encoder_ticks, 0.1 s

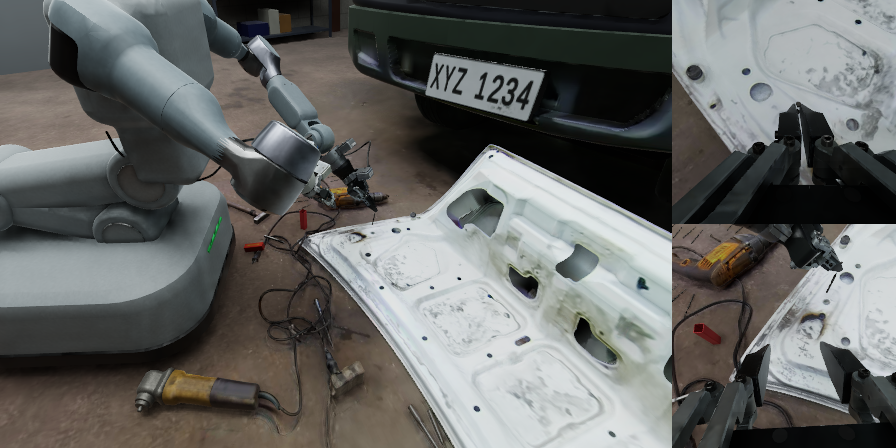R joints 2 61 -84 111 85 -15 40, 361 104 231, 39 51 -76, 79 -61 -1, 45. L joints 21 -36 56 -91 -70 11 -16, 520 177 157, 61 -32 -72, -47 -88 0, 4. Camera 338 -831 829, 4 81 -58, 100 -5 0
2069,2744,1096,3310,3014,1877,2499,45,2284,1641,2688,1014,1250,2171,1871,4

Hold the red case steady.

2027,2773,1074,3297,2968,1915,2518,44,2323,1701,2662,954,1267,2157,1871,0
